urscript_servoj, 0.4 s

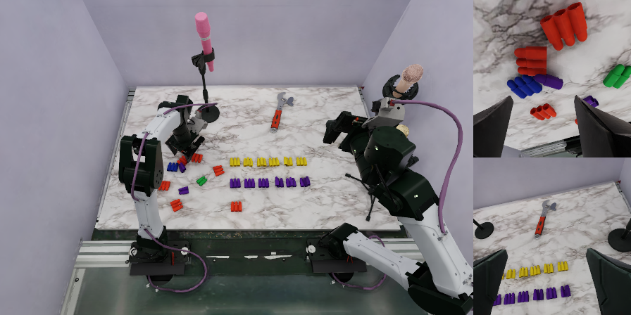R joints 33 45 73 -38 35 17, 242 -251 403, 99 -4 -15, -7 -98 -18, 87. L joints -11 115 91 -63 2 24, 355 249 69, 6 -4 -100, -57 -82 0, 64. Camera -174 46 947, 51 -1 -86, -1 -100 0
servoj([0.5829, 0.7918, 1.2670, -0.6692, 0.6118, 0.3033]) # right
rq_move(0) # right
servoj([-0.1879, 2.0049, 1.5814, -1.0939, 0.0392, 0.4261]) # left
rq_move(66) # left

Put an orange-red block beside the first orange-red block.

servoj([-0.1527, 2.0593, 1.6520, -1.1041, 0.0693, 0.5032]) # left
rq_move(65) # left
